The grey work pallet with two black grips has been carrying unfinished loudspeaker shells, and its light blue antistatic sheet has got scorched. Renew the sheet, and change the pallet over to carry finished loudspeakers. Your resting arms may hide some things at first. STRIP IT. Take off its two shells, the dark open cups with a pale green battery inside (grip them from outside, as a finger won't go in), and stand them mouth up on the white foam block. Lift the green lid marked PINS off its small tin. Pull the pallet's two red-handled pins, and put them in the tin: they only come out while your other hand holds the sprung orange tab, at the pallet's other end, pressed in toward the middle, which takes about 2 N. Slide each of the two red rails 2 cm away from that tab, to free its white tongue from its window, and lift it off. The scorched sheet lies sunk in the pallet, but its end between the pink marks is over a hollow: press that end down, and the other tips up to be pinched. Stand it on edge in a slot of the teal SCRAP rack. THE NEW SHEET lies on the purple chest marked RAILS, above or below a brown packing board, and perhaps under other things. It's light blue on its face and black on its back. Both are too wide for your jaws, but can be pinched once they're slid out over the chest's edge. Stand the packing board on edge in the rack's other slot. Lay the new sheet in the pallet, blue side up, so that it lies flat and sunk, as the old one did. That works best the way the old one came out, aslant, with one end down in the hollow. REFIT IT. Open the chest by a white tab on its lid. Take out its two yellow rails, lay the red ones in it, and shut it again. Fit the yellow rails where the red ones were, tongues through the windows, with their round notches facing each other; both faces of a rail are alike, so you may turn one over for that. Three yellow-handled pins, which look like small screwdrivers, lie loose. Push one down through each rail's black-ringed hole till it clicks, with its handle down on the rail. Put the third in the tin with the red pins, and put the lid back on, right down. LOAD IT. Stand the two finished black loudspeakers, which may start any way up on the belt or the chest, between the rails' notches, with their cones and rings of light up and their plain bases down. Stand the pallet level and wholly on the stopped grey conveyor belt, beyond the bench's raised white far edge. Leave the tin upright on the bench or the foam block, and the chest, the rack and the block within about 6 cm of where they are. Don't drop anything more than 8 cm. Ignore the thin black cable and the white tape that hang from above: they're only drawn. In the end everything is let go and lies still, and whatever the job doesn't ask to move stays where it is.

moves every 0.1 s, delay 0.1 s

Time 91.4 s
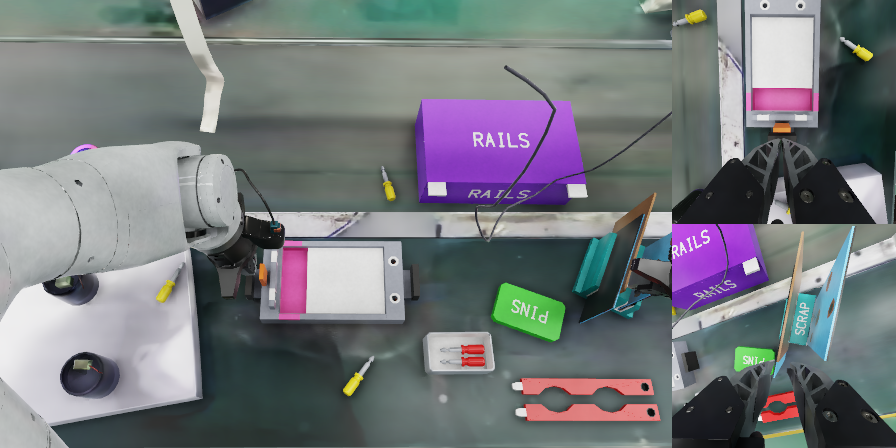C567 R605675296491595530594518472022e582560229 L466689311514599500499500400000e434562266

R482486463538485512500
R490493476535487498500
R497500488533490485500
R496501494532490480500
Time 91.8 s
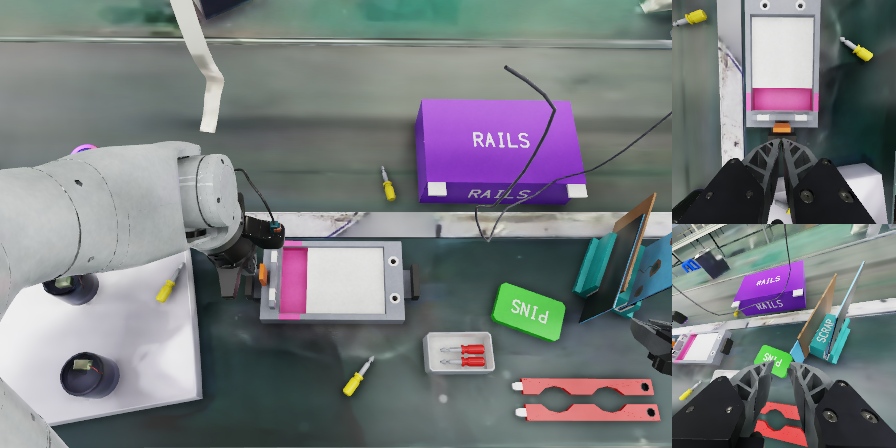C567 R600671284476569569596525509022e586568198 L466689311514599500499500400000e434562266

R497503495531491480500
R496504496531491480500
R497505496531490480500
R498517500524504489500
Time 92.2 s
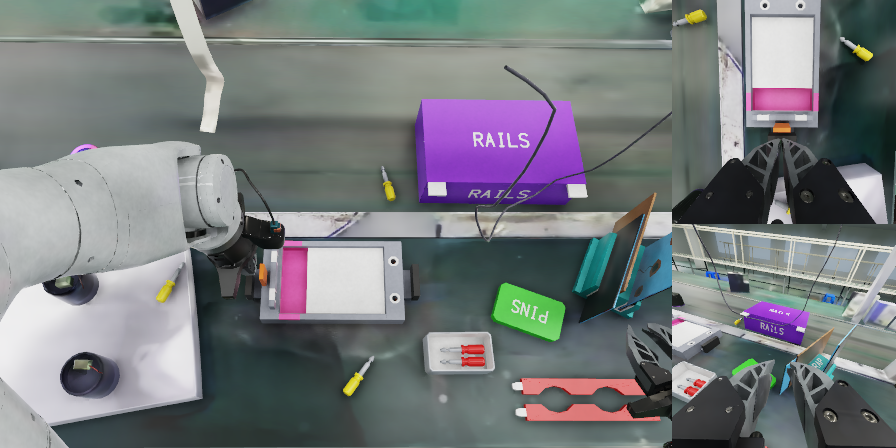C567 R599671283480537591595485528022e590580188 L466689311514599500499500400000e434562266

R499527505519517499500e512571463
R493536511514527508500e506581463
R494540516512535514500
R488540517510534516500
